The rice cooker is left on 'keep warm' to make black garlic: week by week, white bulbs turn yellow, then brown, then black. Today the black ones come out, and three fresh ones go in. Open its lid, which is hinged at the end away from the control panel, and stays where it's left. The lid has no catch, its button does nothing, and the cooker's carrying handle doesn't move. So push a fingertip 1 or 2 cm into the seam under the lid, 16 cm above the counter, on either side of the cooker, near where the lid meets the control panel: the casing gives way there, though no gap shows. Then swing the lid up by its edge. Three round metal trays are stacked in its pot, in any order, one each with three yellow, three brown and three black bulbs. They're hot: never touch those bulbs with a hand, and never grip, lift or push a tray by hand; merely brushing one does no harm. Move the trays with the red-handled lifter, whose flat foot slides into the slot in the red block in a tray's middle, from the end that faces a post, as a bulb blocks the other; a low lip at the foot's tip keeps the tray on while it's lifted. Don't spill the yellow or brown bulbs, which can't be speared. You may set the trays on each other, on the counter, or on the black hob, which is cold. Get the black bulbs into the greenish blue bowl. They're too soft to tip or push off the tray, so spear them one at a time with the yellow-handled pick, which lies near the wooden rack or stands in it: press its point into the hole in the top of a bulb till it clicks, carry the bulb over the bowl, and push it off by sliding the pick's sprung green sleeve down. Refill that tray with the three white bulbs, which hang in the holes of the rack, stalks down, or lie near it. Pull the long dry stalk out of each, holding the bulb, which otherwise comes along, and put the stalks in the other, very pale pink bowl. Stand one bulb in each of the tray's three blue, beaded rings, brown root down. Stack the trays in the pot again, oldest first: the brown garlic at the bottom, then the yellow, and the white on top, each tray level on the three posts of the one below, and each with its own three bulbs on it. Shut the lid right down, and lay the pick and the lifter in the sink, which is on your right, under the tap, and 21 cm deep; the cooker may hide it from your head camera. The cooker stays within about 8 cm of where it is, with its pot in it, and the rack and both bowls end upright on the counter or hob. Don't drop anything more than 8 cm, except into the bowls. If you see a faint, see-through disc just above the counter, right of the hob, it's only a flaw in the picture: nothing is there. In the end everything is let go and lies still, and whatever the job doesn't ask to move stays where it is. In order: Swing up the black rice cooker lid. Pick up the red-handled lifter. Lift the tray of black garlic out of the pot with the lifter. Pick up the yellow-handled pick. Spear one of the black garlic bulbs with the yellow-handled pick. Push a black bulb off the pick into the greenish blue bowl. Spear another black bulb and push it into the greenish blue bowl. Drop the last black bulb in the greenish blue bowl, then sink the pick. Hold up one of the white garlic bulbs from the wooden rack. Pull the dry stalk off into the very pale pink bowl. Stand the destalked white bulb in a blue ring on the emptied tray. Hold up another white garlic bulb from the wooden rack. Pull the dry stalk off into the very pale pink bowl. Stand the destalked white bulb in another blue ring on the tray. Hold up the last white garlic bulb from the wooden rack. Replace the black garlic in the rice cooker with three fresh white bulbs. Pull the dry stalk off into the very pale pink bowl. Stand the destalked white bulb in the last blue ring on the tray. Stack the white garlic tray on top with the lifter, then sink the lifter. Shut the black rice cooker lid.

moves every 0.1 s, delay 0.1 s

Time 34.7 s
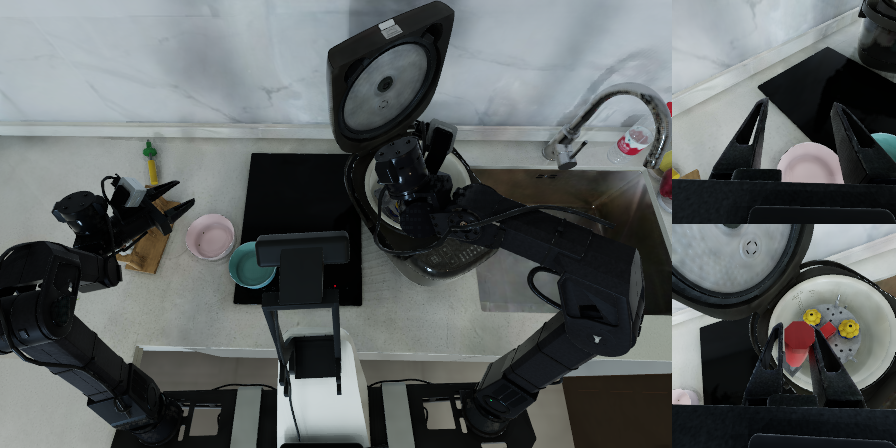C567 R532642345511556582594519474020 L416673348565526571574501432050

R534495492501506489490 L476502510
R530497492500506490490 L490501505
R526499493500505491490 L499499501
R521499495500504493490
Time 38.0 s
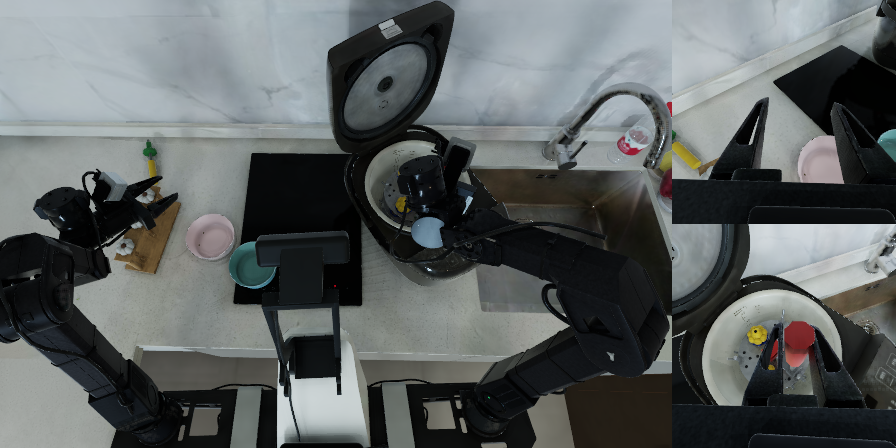C567 R548652346532549581592502462020 L408674351563526573576500435050

R500502500
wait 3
R498503502
R496504505
R497504504
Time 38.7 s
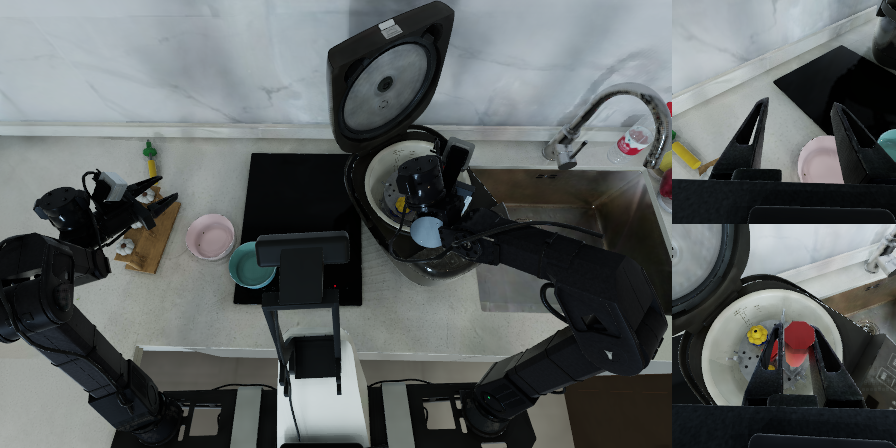C567 R548652347533549581592501462020 L408674351563526573576500435050

R498504504
R498503504
R499503504
R498504505
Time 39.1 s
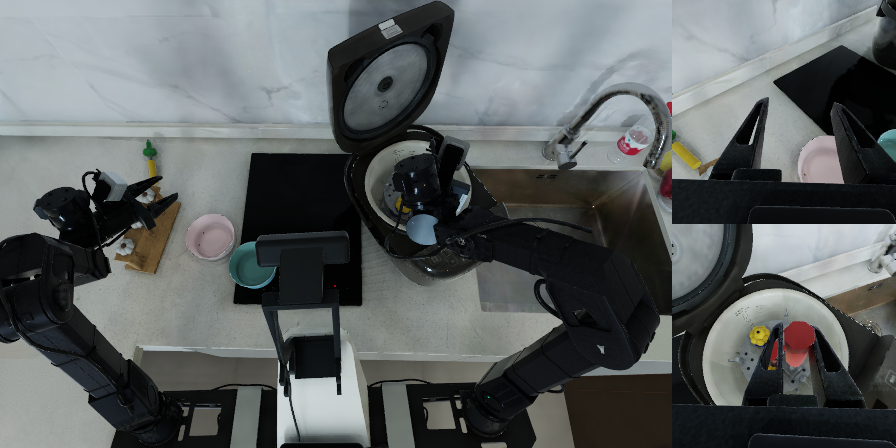C567 R547654348533549581592501462020 L408674351563526573576500435050

R498503505
R498503503
R498503502
R499503501
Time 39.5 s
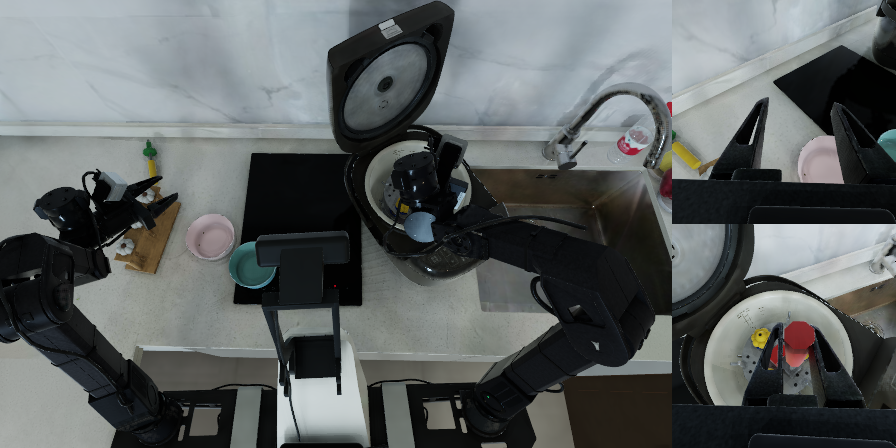C567 R546654350533548581592502462020 L408674351563526573576500435050

R499503500
R499503500
R499503500
R499502500
R499502500
R499502500
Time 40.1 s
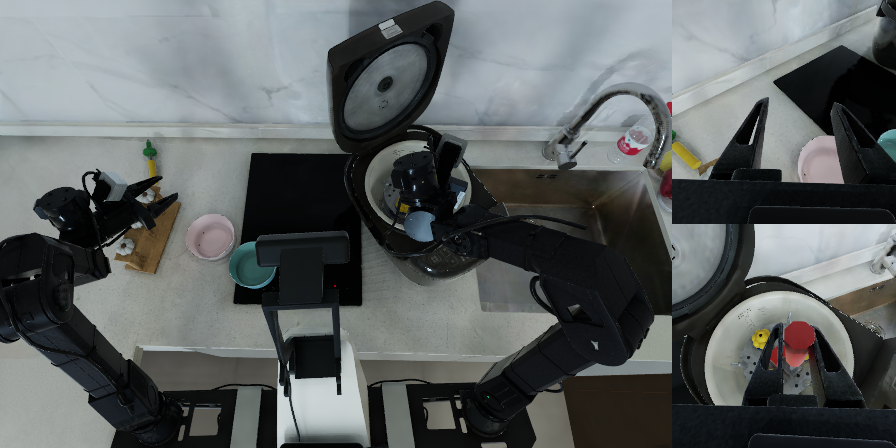C567 R546654350533548581592502462020 L408674351563526573576500435050

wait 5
R499499501
R499497502
R498498505
R497498507
R497498507
